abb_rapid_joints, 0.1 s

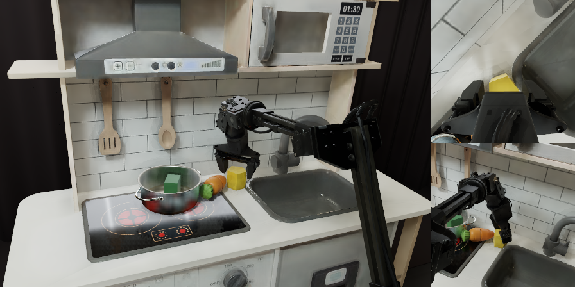R joints 3 26 -21 -16 73 55, 438 -21 42, 22 -25 -94, -75 -66 0, 51. Camera -188 336 384, 84 -40 -37, -42 -91 4
MoveAbsJ [2.8,26.4,-21.1,-16.4,72.9,54.7], vmax, fine, tool0;
g_MoveTo 50.6;

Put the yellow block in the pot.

MoveAbsJ [3.1,26.7,-19.0,-17.7,70.9,56.5], vmax, fine, tool0;
g_MoveTo 51.2;
